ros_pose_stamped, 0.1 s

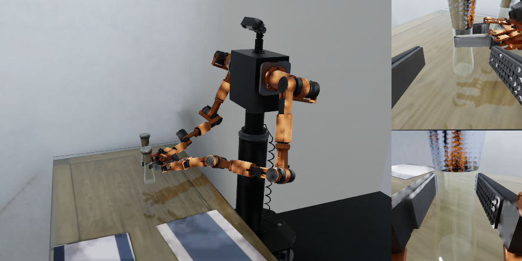R 571 -87 111, 86 50 -7, 50 -87 -1, 43. L 520 8 142, 50 -79 -34, -85 -53 -1, 71. Camera 940 1680 956, -32 -88 -34, -94 34 0
right_pose: {position: {x: 0.5714, y: -0.0871, z: 0.1113}, orientation: {x: -0.707, y: -0.186, z: -0.658, w: 0.181}}
right_gripper: {position: 0.0434}
left_pose: {position: {x: 0.5203, y: 0.0081, z: 0.1417}, orientation: {x: 0.716, y: -0.399, z: 0.504, w: 0.273}}
left_gripper: {position: 0.0705}

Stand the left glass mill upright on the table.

right_pose: {position: {x: 0.5713, y: -0.0818, z: 0.1103}, orientation: {x: -0.691, y: -0.198, z: -0.668, w: 0.193}}
right_gripper: {position: 0.0000}
left_pose: {position: {x: 0.5207, y: 0.0101, z: 0.1396}, orientation: {x: 0.717, y: -0.397, z: 0.504, w: 0.274}}
left_gripper: {position: 0.0722}
